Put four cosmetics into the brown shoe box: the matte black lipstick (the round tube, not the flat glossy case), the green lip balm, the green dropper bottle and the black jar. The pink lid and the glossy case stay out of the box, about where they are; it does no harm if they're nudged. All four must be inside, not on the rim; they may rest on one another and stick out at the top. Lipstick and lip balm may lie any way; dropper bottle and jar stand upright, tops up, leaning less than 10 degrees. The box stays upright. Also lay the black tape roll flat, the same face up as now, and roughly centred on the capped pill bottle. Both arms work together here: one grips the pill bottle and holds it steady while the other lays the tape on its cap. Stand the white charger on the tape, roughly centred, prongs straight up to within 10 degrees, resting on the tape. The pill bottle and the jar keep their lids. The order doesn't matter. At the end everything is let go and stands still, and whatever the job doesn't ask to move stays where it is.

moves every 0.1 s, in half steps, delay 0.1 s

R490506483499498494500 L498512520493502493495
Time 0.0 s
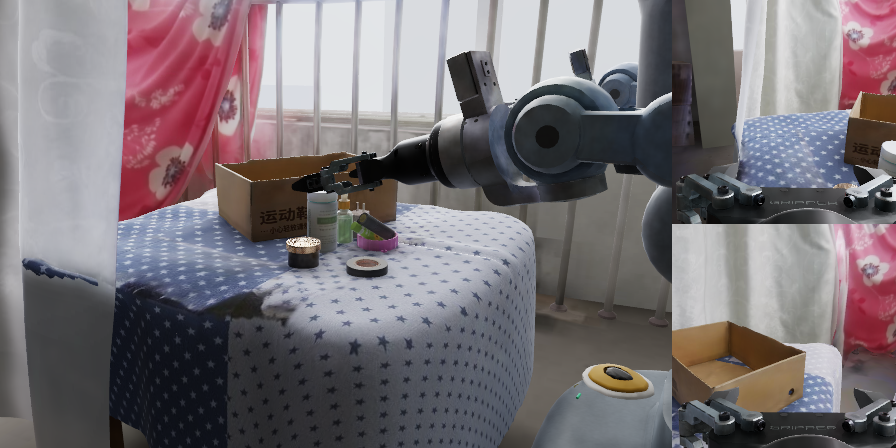C516 R562530541407526527527496596104e691517453 L493536425426527561564500577104e622514325

R480510466497496490500 L496524538487506487495
R468510446496494485490 L490522557486510484490e410540494
R464512440496494483490e517488532 L489526561484510482492e390542498
R459508435496492483486e516490540 L489528567482510480489
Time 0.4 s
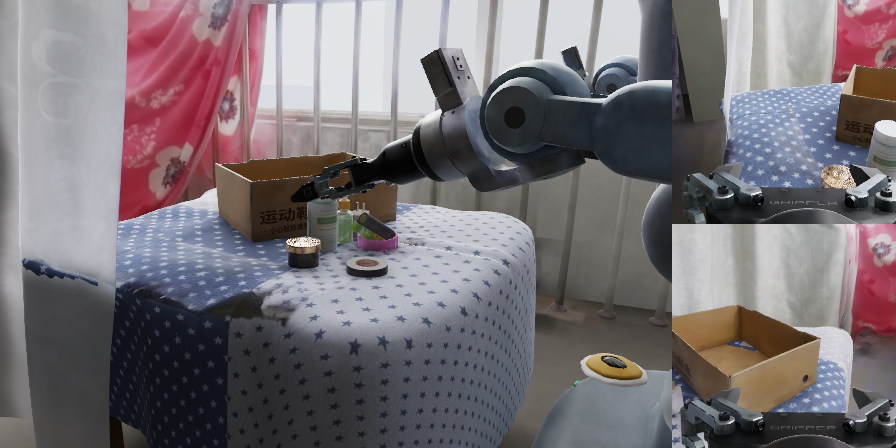C516 R558533535410535525525496597099e692517455 L493543432432541561567500575096e611518325

R461514433494492481491 L491528567482510480492
R459510435496492483489 L487524565480510480489e226464427
R459506435496492483492 L490536557472514481493e185418438
R460510437496492483489e481510546 L490538555466516478491e207404495
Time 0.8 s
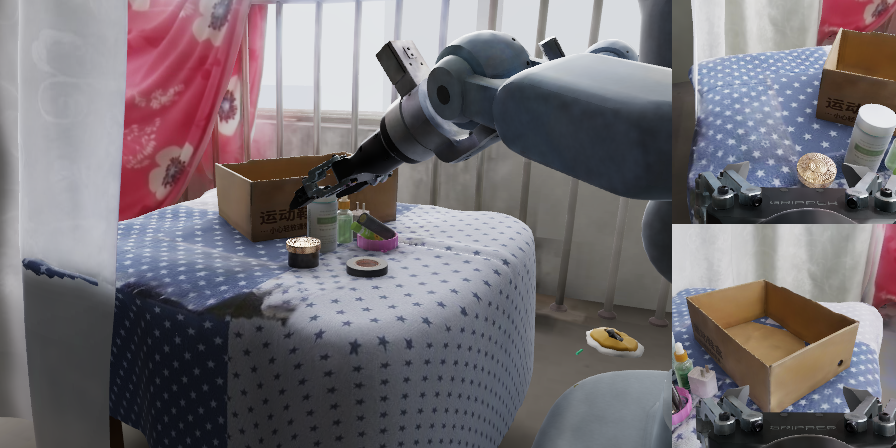C516 R551537523414548520521497598085e692516464 L492549444443558559570497571084e576519321

R458508437496492485492e522450655 L485536549462516478494e240394539
R459512435496492483489 L477526544466514480492e292398564
R467524432496490477492e485396734 L475516542471512485494
R465520430496490477489e442420685 L479506524485506494500
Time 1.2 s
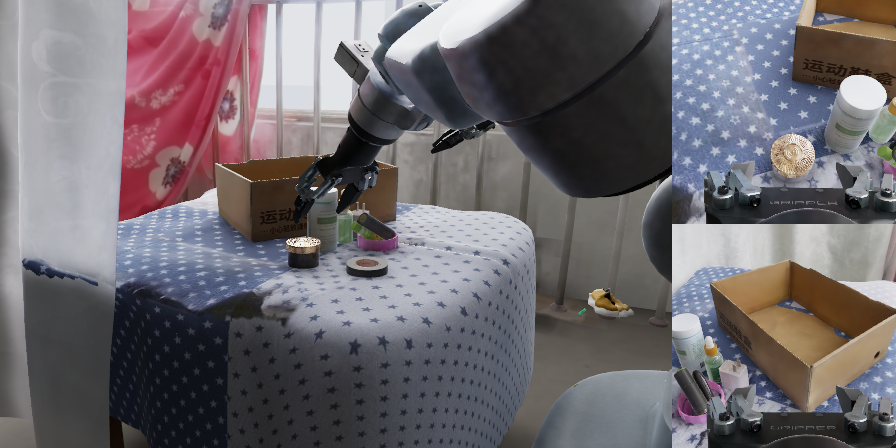C516 R543539511420558514517499599073e692508491 L492556453461578549577498564074e531502326

R464516438498492482492 L485498508e456458515
R460512437502488484489 Le472462501
R462514438506486485493e397466596 L496500500
R462512444519482490489
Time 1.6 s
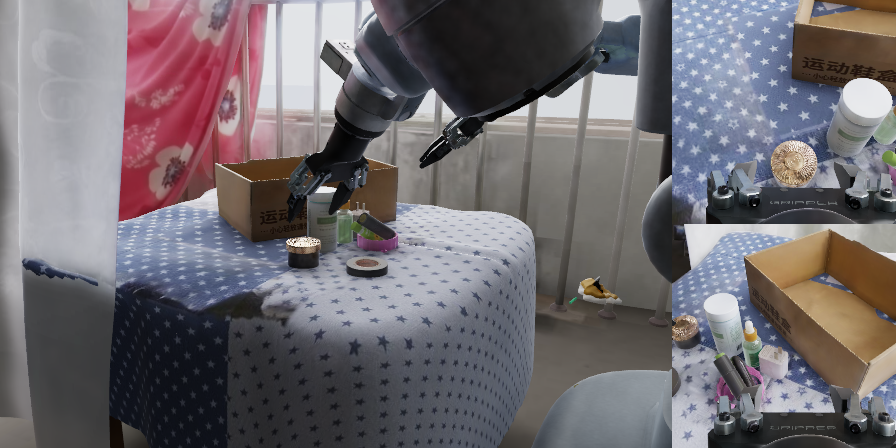C516 R536543498428569509511499599061e677497518 L490557455463581546578500563072e520493330

R460512441527478495492 Le480472502
R463516436529476495489 Le472460501
R462514442529476495493 L496498498
R476510463518484498495
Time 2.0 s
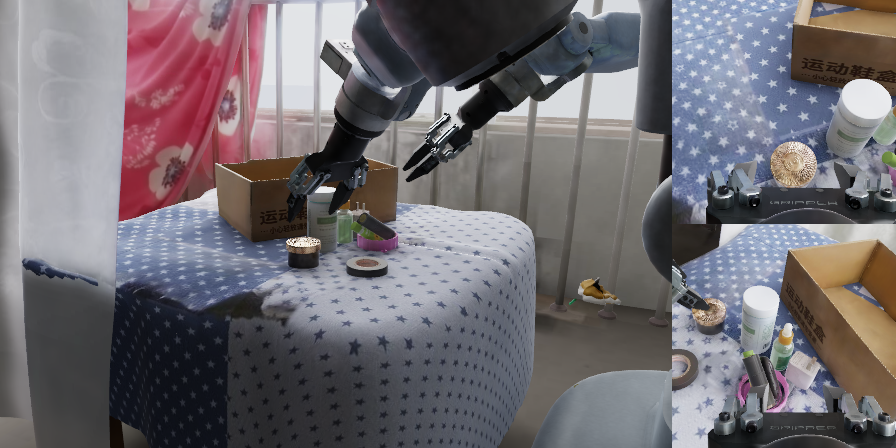C516 R528546487430570511496481598050e657493530 L490557456463581546578500563072e518489331

R481508472514488498492 Le477464504
R483512472516488498493e427476520 Le473456505
R477506467516486498495 L496498498
R482508476512490497500
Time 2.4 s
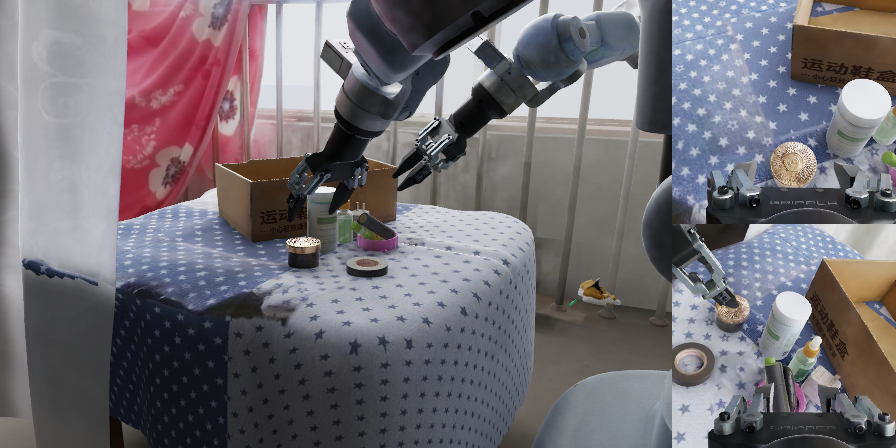C516 R524548480430570513487469594041e642489535 L490557456463581546578500563072e515485331

R486504480510492499495
R492506485508492499495e457480507 Le479464506
R492506485508494499500e459478508 Le477462506
R491504489508494499500 L496498498
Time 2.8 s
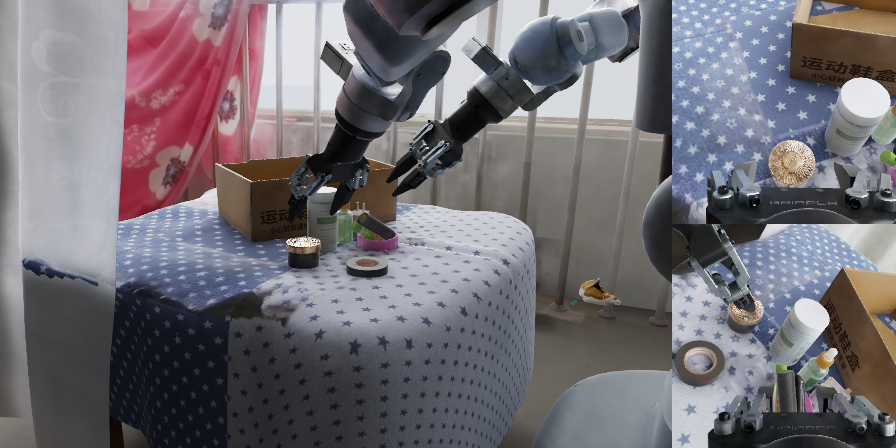C516 R522549476430570514481463591037e632486536 L490557456463581546578500563072e514483331

R492504485506494499500
R491504489506496499500
R495502489e459470508 Le485472506
R498502496e471470509 Le485474506
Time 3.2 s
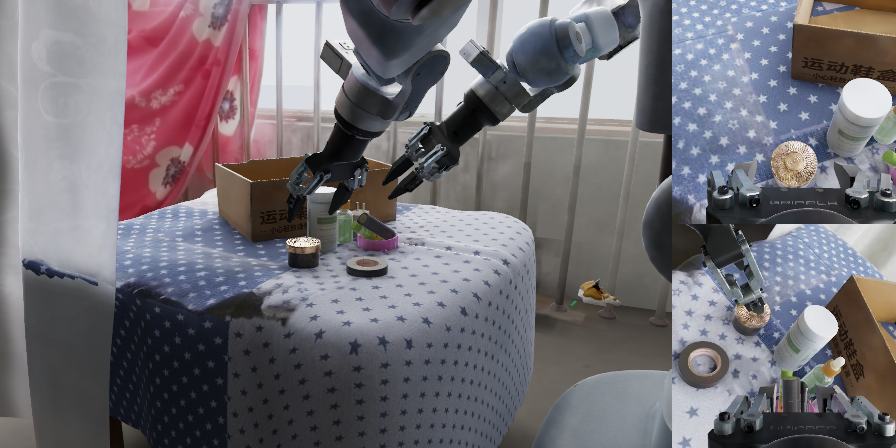C516 R520550474430570514478460589036e626485536 L490557455463581546578500563072e512481332

hold
hold
hold
hold
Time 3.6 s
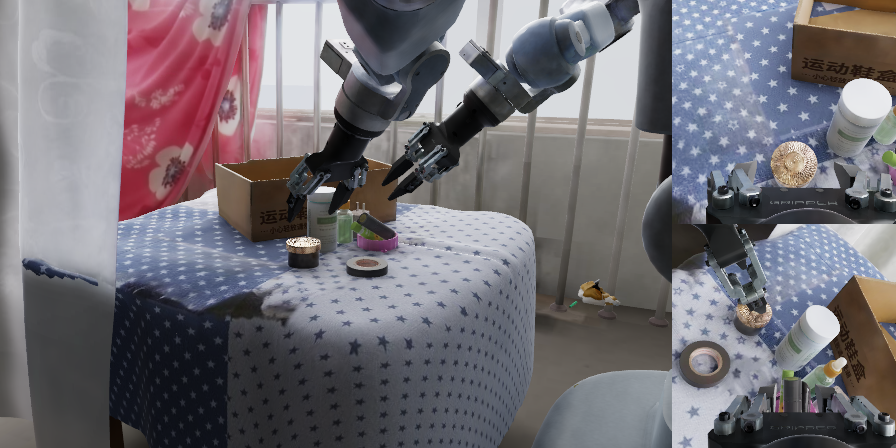C516 R520550474430570515478459589036e623482537 L490557455463581546578500563072e511478332

hold
hold
hold
hold
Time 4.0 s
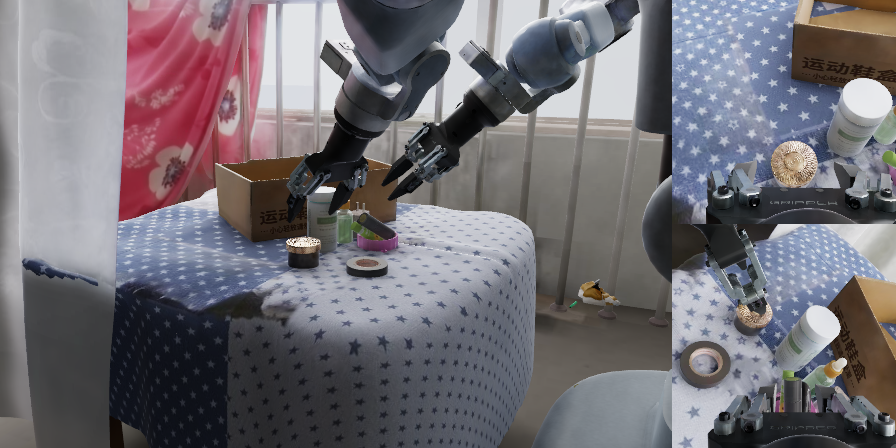C516 R520550474430570515478459589036e623482537 L490557455463581546578500563072e511478332

R492514503
R483528506
R479542512e470482501 L493522509
R476548514500498498500e464476502 L488542517e491506525
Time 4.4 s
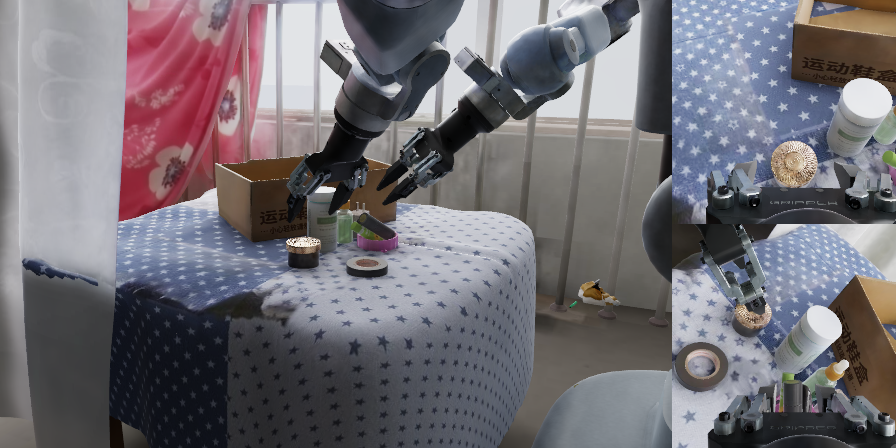C516 R518553474429569514478459589036e622482536 L490557456463581546578500563072e511478333

R474540517 L484562516e491512531
R478536518 L480564514
R485530510e472486497 L483554510
R489526509e468480499 L489544507
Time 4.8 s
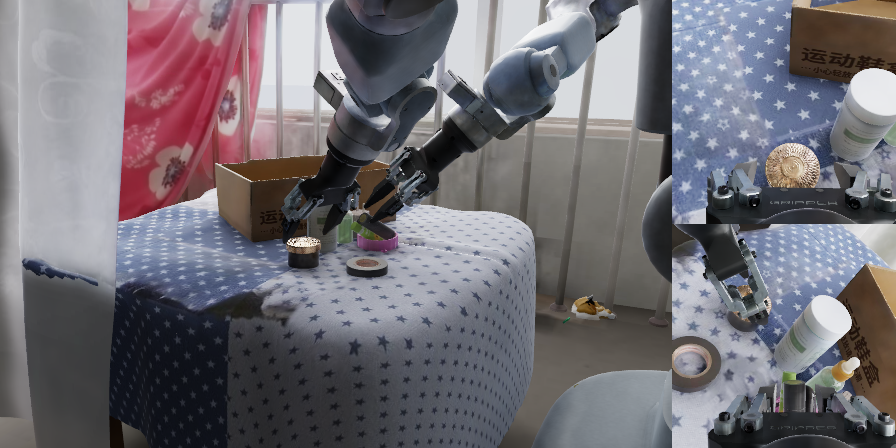C516 R513561476430570514477459588036e616479536 L487567460463580546578500563072e510480338

R491512507502500500474 L494524503498498500468
R498506504502500500474 L496512500498500500468
R500504500500500500481 L498504500500500500477
R502502498500500500490e488488501 L498504498500500500489
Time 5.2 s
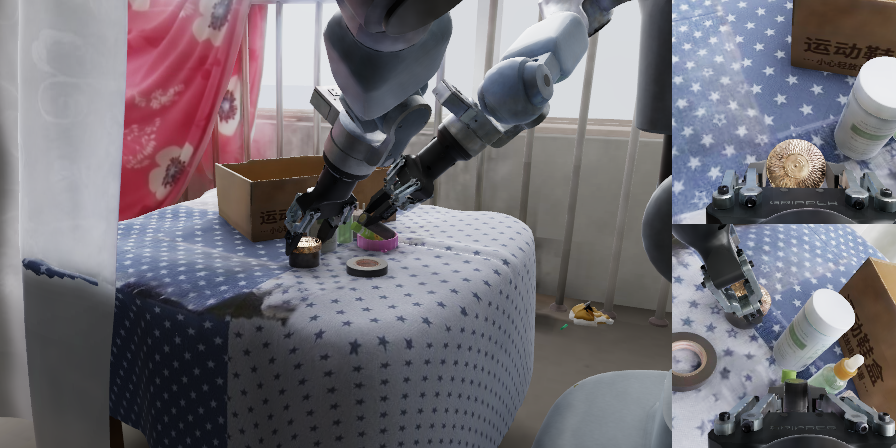C516 R511563478429569514477459588021e613477536 L486571461463581546578500563052e510482340

R502502498500500498490e488488501 L498504498500500500489
R502502498500500498490 L498504498498500500489
R503478494 L501480494
R501452492 L503456492
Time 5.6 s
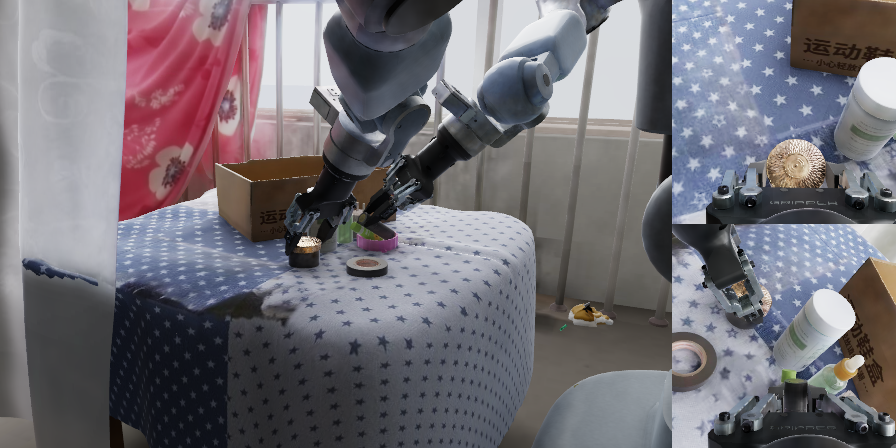C516 R512563477430570515477459588021e611475536 L486571460463581546578500563052e509481339

R496412485498494496490 L504416498
R494388483497490492490e484408518 L506390503504504502490
R487374495497488490490e488386521 L503376510504506502490
R485376506499484488490 L500376516504506502490e485444494
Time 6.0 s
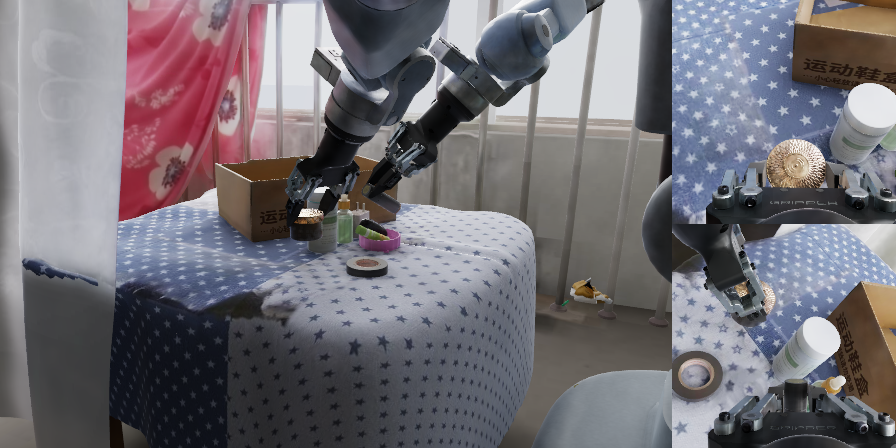C516 R513548475435575510471463588021e611466539 L487557458464582545578500563052e509476336

R489424511501492494490 L498418518e488462501
R489466507 L495464510
L502496500
L502496500
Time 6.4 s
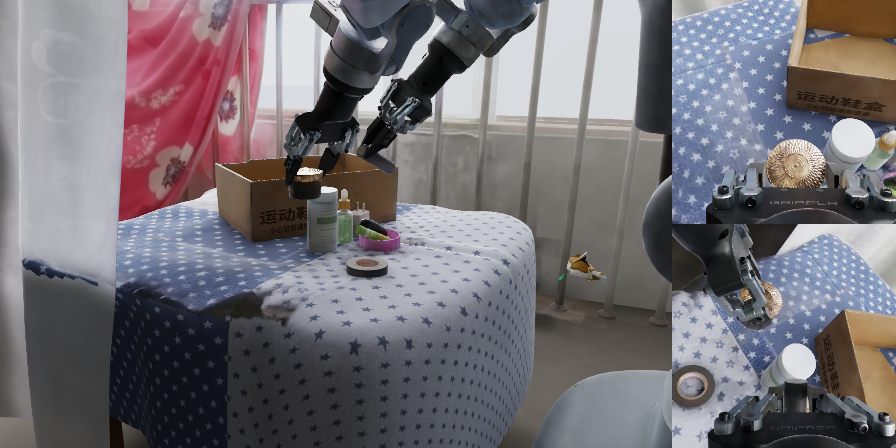C516 R511535476437577507465464586021e612454541 L487544460464581547579500561052e507470335

L502496502
L502496502
hold
hold
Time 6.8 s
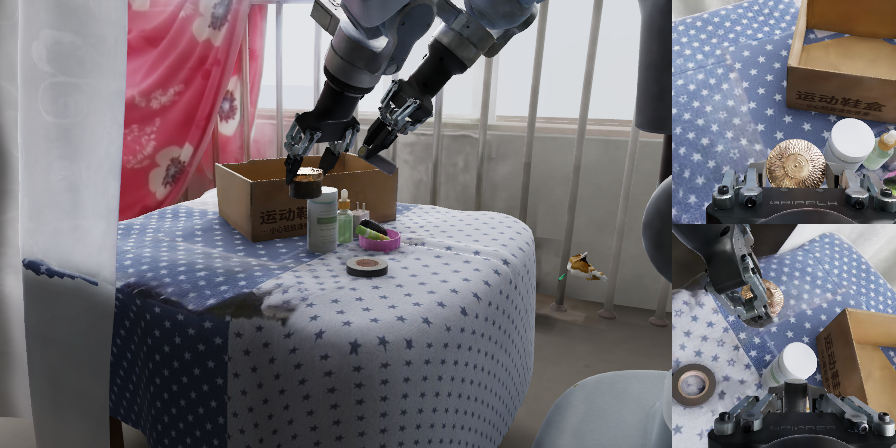C516 R511535476437578507465464586021e612453541 L487544460464581547579500561052e507470336

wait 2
R502498520500498498490 L486496517
R504496541500496496490 L474492533
R505492567501496494490e541444512 L459486548
R506492573501496492490e543438511 L454486551500502500490e476474552
R504490579501498494490 L450486555e474464554
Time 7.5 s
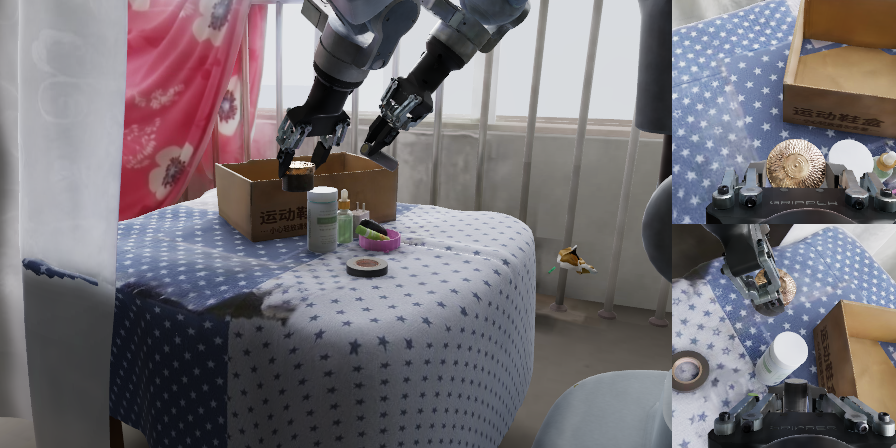C516 R512535483440580503460466585021e618447543 L483542467465581547580499560052e504470342

R506492577501496494490 L446486553
R506494577501496492490e538450502 L452486555
R502492579501496492490e526444499 L458488556500502500490
R495488580501496494490 L463484560e483462561
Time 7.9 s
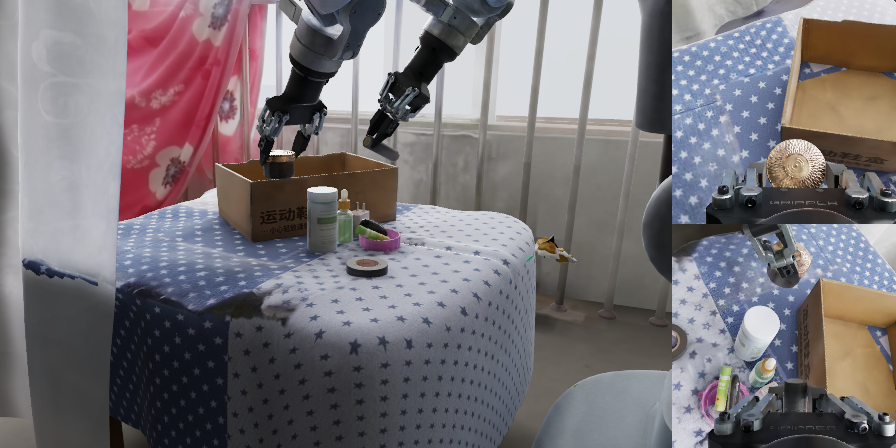C516 R514533496444583500454469583021e626438544 L475540478466581548581500559052e500465353

R493492582499498492490 L467484561e485454567
R486492577499496492490e499456492 L473482564500502502490
R480490578501496494490e487450489 L479486564
R473488580503496494490 L487488565
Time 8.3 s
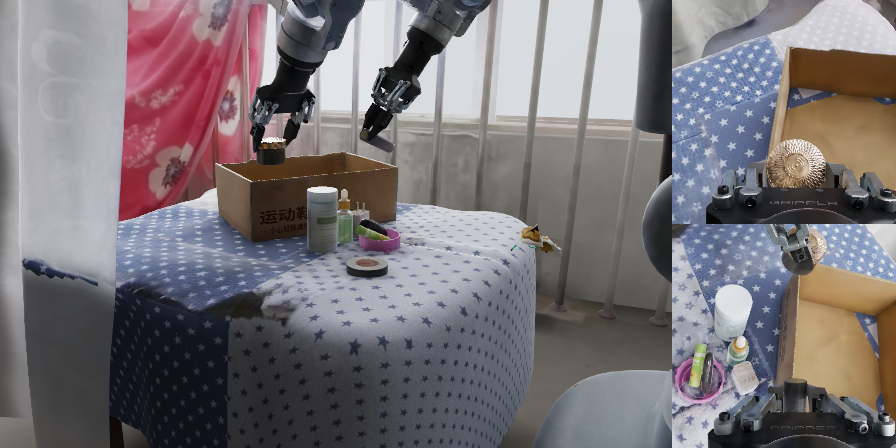C516 R512532509449586497449473582021e627430543 L471536491467581549582499557052e498459366

R472492575501496492490 L495486568500500500490e498464572
R464490571501496492490 L499490568500502502490e502456575
R460490570501496494490e454468481 L493492566
R459496568501496494490e446470478 L495510564500502502490
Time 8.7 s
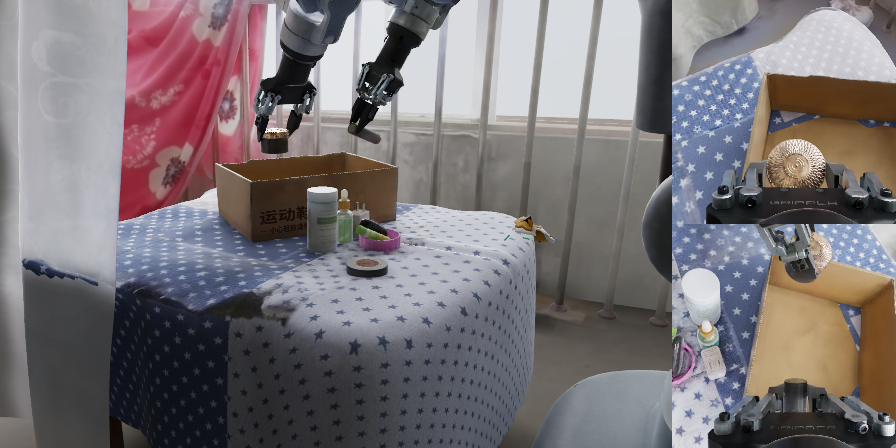C516 R507531521454589494443476579021e622425540 L471534506468581549583499556052e498455380

R460502572501496492490 L497522564
R461516566501496490490 L493542550498500500490e516498562
R461530560501496490490 L492556539498502500490e516500556
R471550545499494490490 L483564524
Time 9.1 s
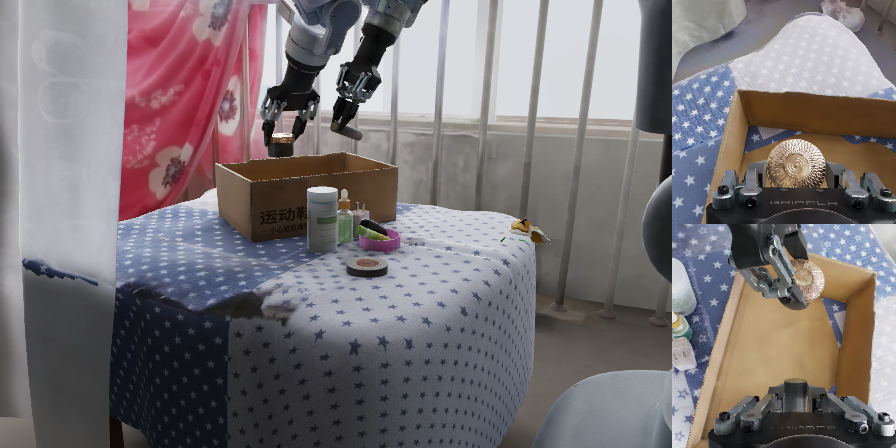C516 R499532532460591491438480576021e610422536 L473539518469581550584499554052e501456392

R476560538499494490490 L480568516
R488568523501494490490 L487576511500500500490
R491568513501496490490 L487574509
R495570506499496490490 L487576507498502500490
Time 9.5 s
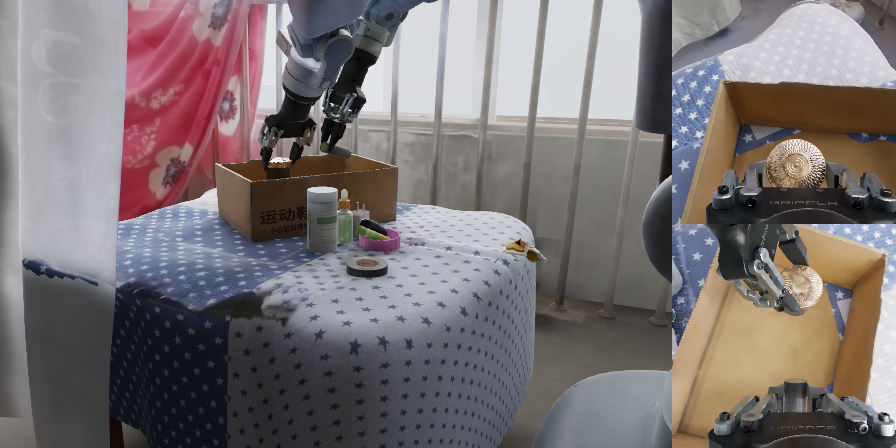C516 R494543537467594489433485573021e598430533 L471552522469581550585500553052e504460400

R495572506499494492490 L487574509
R495572506499494492490e469560489 L485568506
R498572504501496492490e469564487 L485560504
R492560499 L490546503
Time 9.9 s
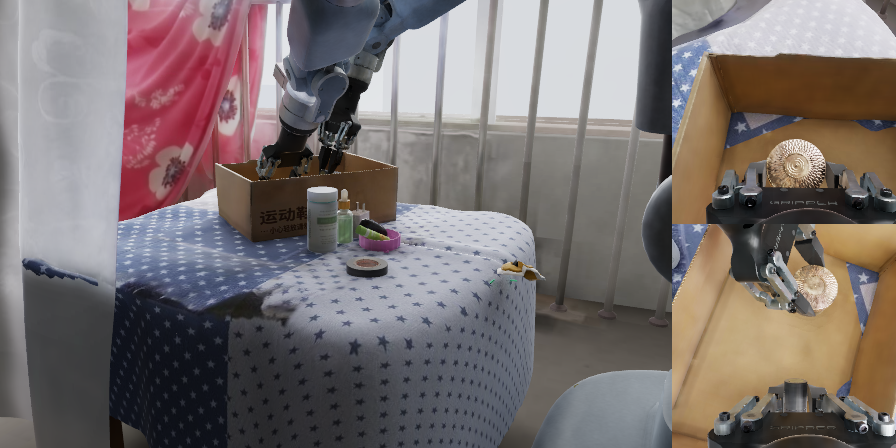C516 R494558537473596487429490570021e590439530 L469565525470581550586500551052e508467405

R494552497 L492532501
R496538502 L492516499500500500517
R498530502 L494508497500500500517
R496514502498500500518 L494504497500500500514
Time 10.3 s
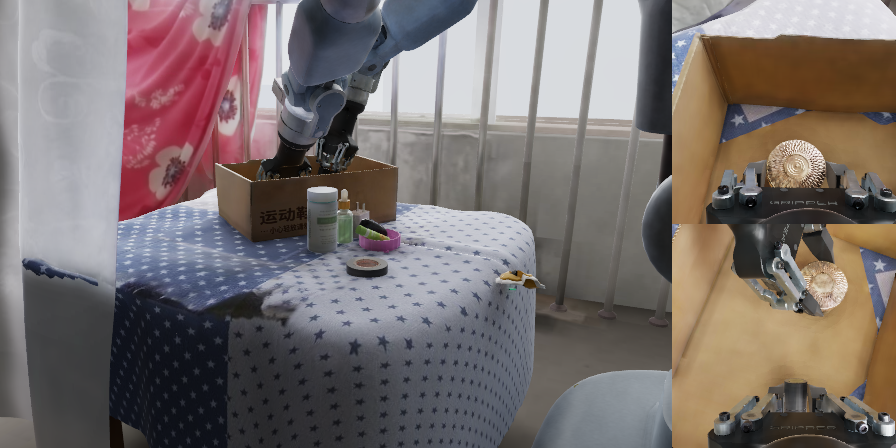C516 R493567537474596487428490569021e587447528 L468570525470581550586500551058e510470407

R498506502498500500518 L496504498
R498500502500500500514 L501478492
L505454488
R502478500 L507414487502504500500
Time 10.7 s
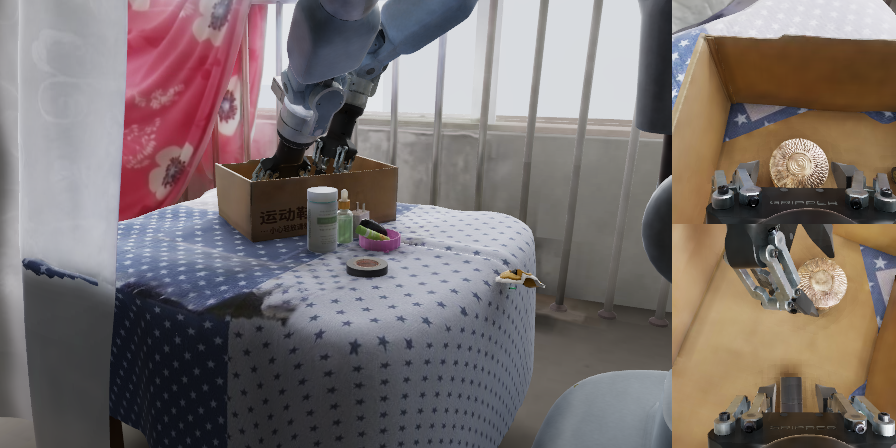C516 R492568537475596487428491569037e586447528 L468568524470581550586500552067e508468405

R504454500 L514392485504510500500
R505416507504506504500 L514380481504512500500
R509396507505512509500 L516380480504512500500
R510384501505514511500e575434536 L516396465506514503500
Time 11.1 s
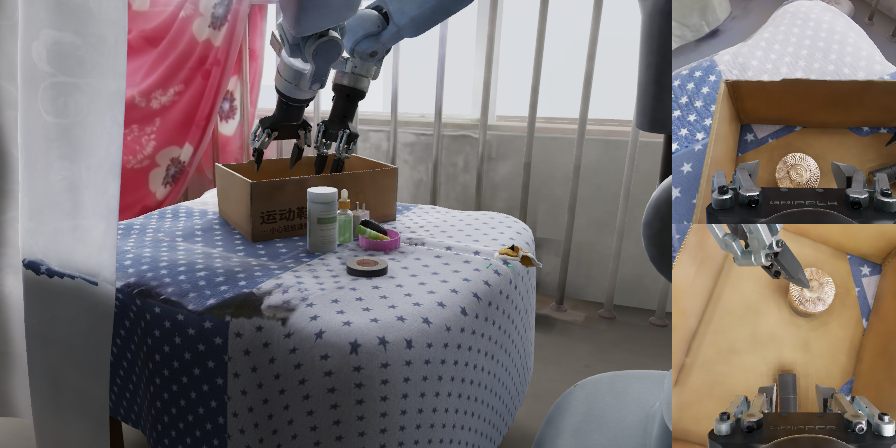C516 R493557538473596489431488571037e591440530 L470548520473581553588499547067e502457395

R511384493505514509500e573444530 L513414449506514503500
R514404479505512511500 L510454441502512500500
R519422470505512511500 L508478445502510500500e492454443
R525448469503510506500 L505496454500508500500e496458461
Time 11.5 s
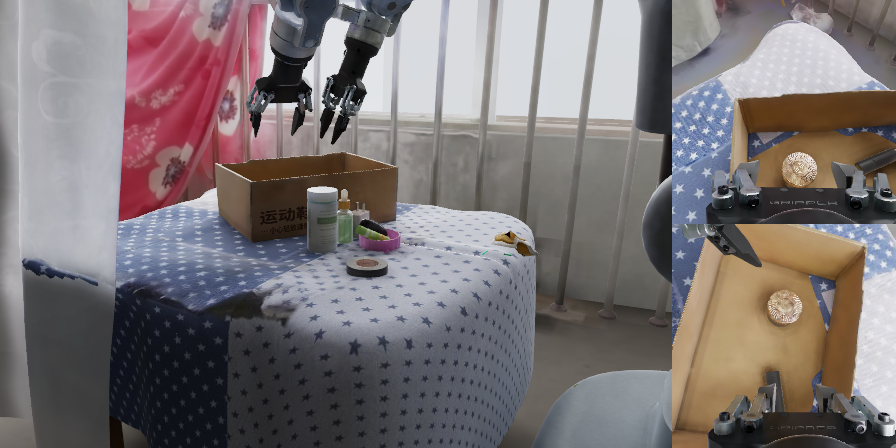C516 R496536538465594498441480578037e605429536 L472533511476578557592499539067e498448381

R529468457505508509500 L498508443500506502500
R538484448505510509500e544470507 L499514438502508500500
R547506433503510506500e534476504 L500526426500508498500
R545514438506508505500 L499524430502506500500e500484442
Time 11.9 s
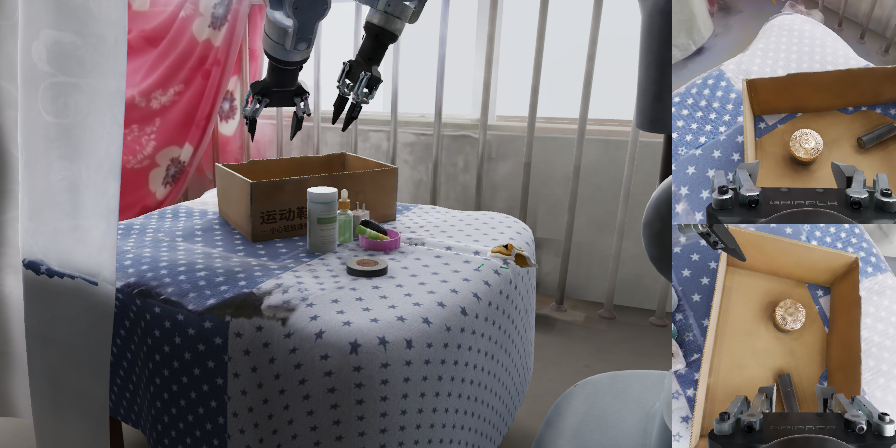C516 R501530531459591504449473582037e614425539 L471535499479578559594499534067e497443371

R547526439504508504500 L503524430502506500500e502484442
R541526436502506504500 L506526428500508500500
R539528432502506504500e498496498 L509526431500508500505
R533528433504508504500e485492494 L515526431502508500505
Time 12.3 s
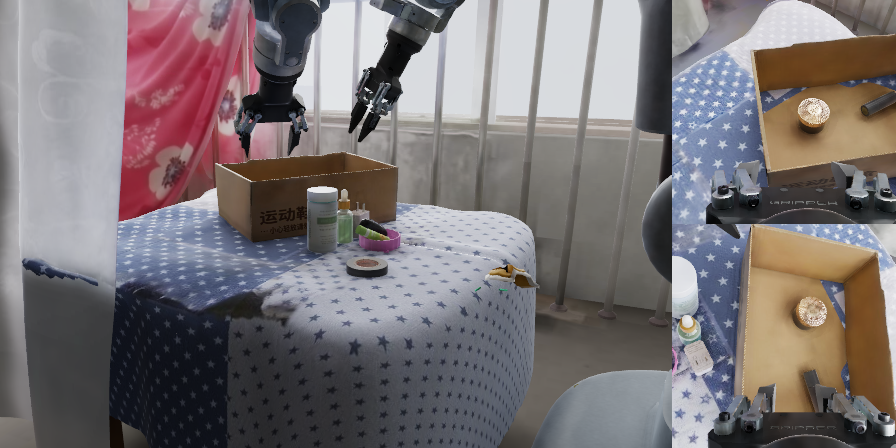C516 R509534520456589510456469584037e618426540 L472539486482577561595499530068e498442359

R531528435506506505496 L523528434502508500505
R527528433504506504500 L527530435502508498500
R524528426502508504500e457502487 L537530438502508498500
R516526425502508504500e440494478 L541532438500508500500
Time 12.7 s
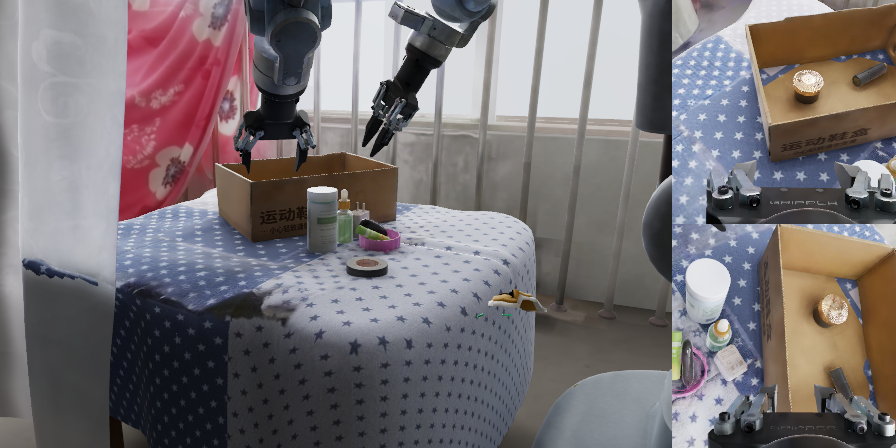C516 R514539508453587517464464586034e614427539 L475544473485576564597500524073e500442347

R515526431506506505500 L552530445500508498500
R511526433506506505500 L554528449502508498500
R508528426502506504500e425512466 L557528454502508498500e517522450
R502524428501508506500e420512459 L563530456500508498500e519526452
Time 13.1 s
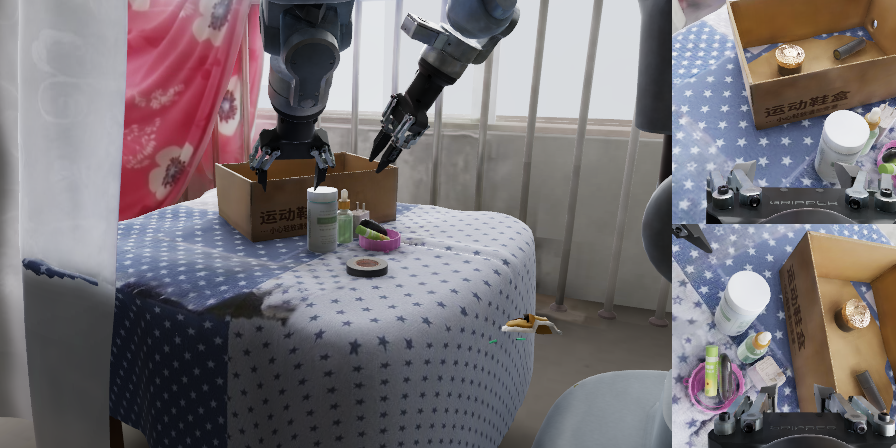C516 R516544495451584522471460587034e601429534 L484549463487575565598500519073e503444337

R501526434506508505500 L567526461502506498500
R501528430504506504500 L566524465502506498500
R497526429504506504495 L568526463500508498505
R499524438504508504495 L562526464500508498505
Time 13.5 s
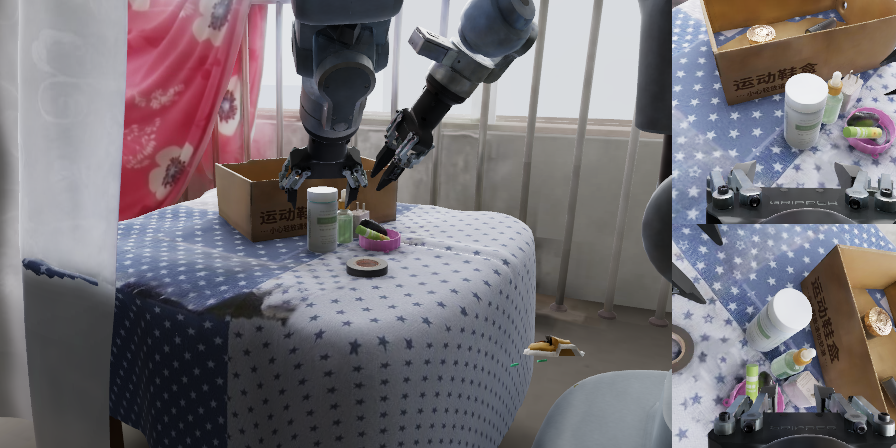C516 R516549481449581528478456587034e587434527 L496554455491574566599500514074e506447329

R497514455 L541518476
R497510472500504502500e483534488 L534514480500502500500
R496508479e487532491 L532512483502504500500e512516479
R501512474500502502500 L536516480e512516477
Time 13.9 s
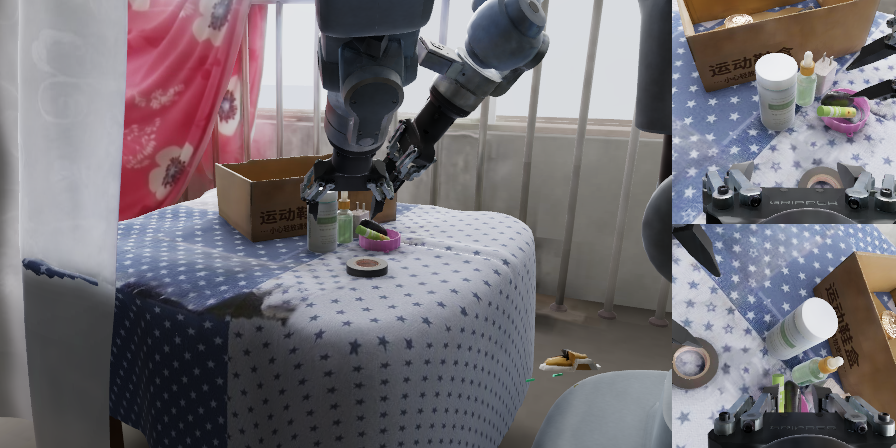C516 R516551474448579531482454587030e579440521 L504557451493574567599500510078e508449325

R498506482 L528512483
R497504488 L519506492
R498502496 L515506492500502500500
L513506491
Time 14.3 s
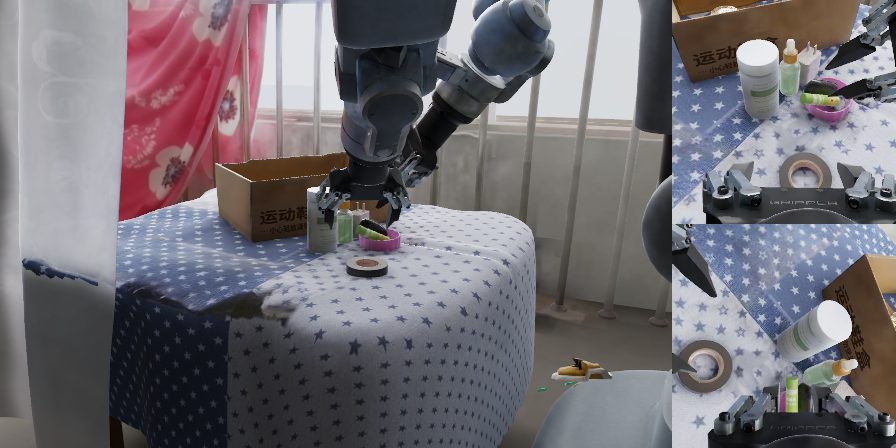C516 R516553470447579532483454587030e576443519 L508558448494574567600500509078e510450323

L515508490
L515508490500502500500
L515508490
L515506492
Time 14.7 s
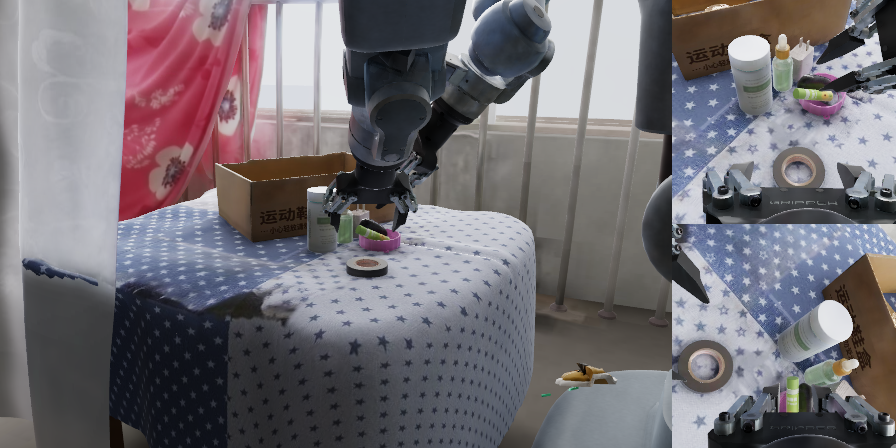C516 R516553470447579532483454587030e576444519 L511559447494573568600500508078e511451322

L511504495
L504502496
L502502496
hold
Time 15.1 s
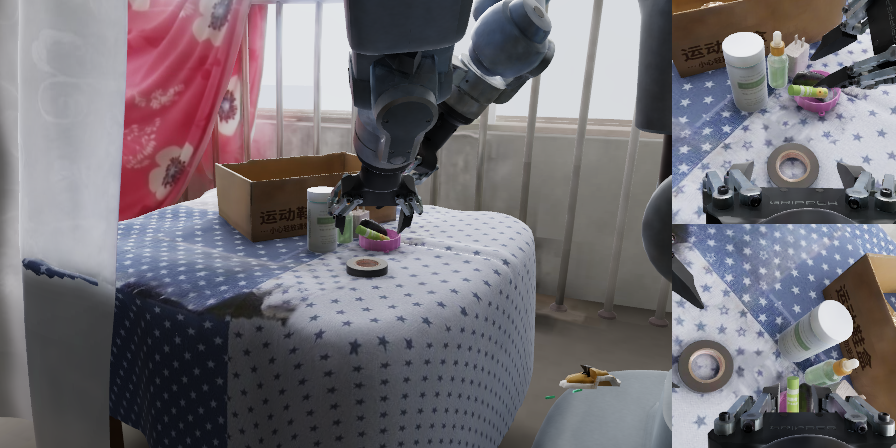C516 R516553470447579532483454587030e576444519 L512560446495573568600500508078e511451321

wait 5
R493514505500502500500
R487528511
R482542516
R482548520
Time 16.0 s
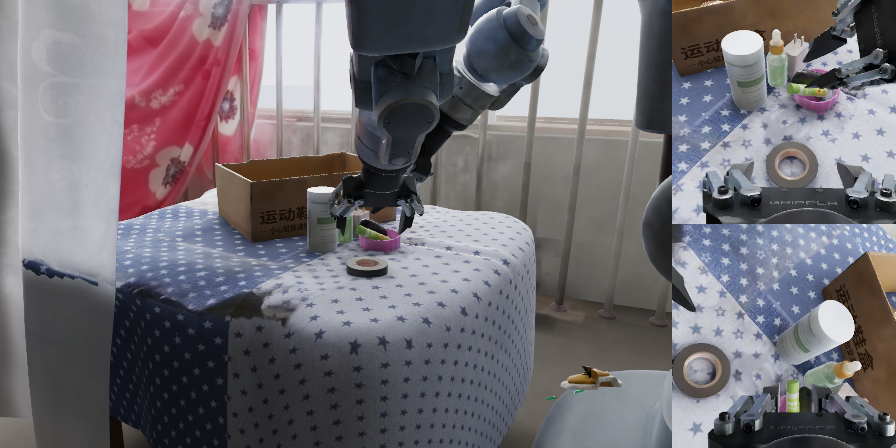C516 R513556471447579532484454587030e576446519 L512560446495574568600500508078e511451321

R484546520e507542507
R488540519e511546509
R492534515
R491524511
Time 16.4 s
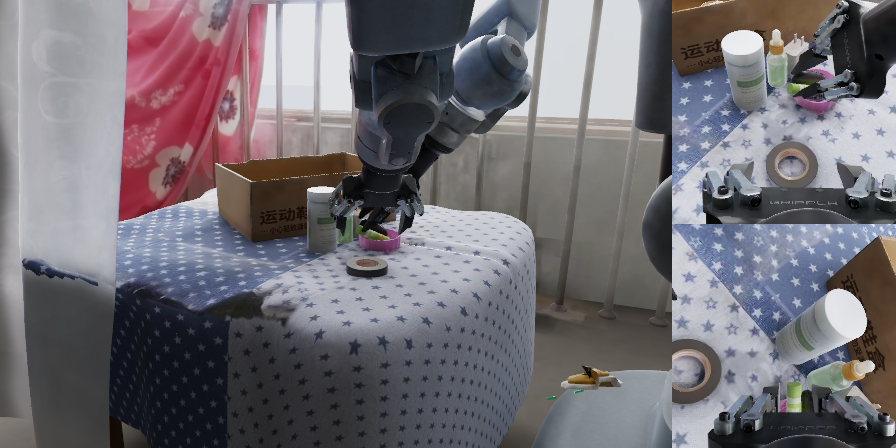C516 R510564475447579532484454587030e577453520 L512560446495574568600500508078e511451321

R495514506502500498477
R502508502502500498477e508520505
R502504498500500498484e509516507
R502504500498500500493
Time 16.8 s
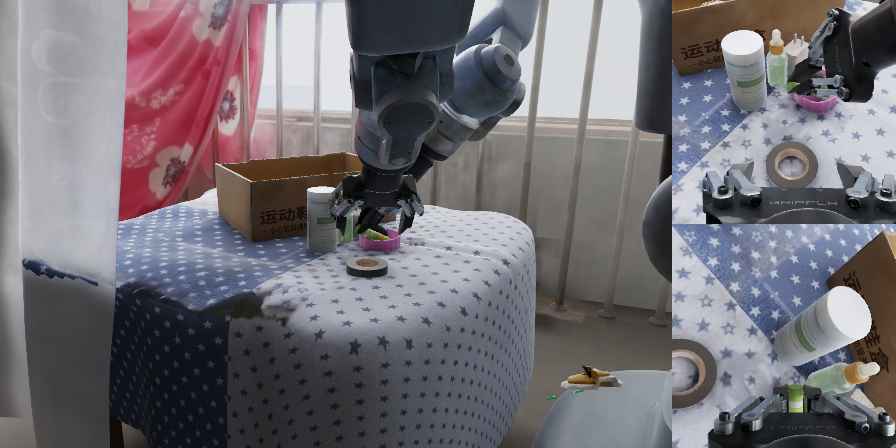C516 R509566476448579533484453587014e578455520 L512560446495574568600500508078e511451321

R502504500500500500493
R504504498500500498493
R503480494
R501456490
